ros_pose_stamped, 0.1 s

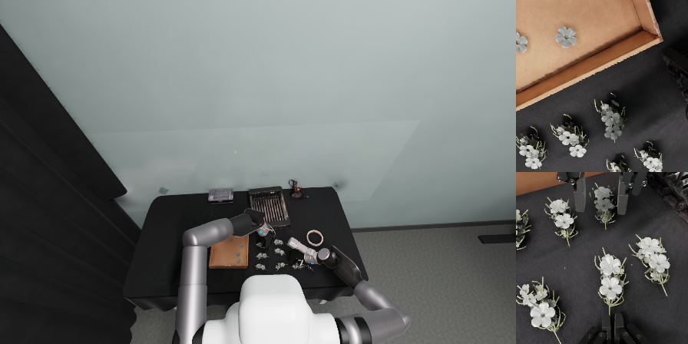R 402 -135 16, 35 66 -67, 89 -47 0, 4. L 436 -42 77, -12 -23 -97, 89 -46 0, 30. Camera -63 29 1277, 65 -1 -76, -3 -100 -1
right_pose: {position: {x: 0.4023, y: -0.1347, z: 0.0157}, orientation: {x: -0.782, y: -0.473, z: -0.348, w: 0.209}}
right_gripper: {position: 0.0036}
left_pose: {position: {x: 0.4356, y: -0.0420, z: 0.0773}, orientation: {x: 0.848, y: 0.514, z: -0.111, w: 0.066}}
left_gripper: {position: 0.0297}

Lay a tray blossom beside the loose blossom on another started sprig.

right_pose: {position: {x: 0.4022, y: -0.1348, z: 0.0154}, orientation: {x: -0.782, y: -0.473, z: -0.347, w: 0.209}}
right_gripper: {position: 0.0000}
left_pose: {position: {x: 0.4356, y: -0.0405, z: 0.0787}, orientation: {x: 0.847, y: 0.516, z: -0.111, w: 0.066}}
left_gripper: {position: 0.0296}
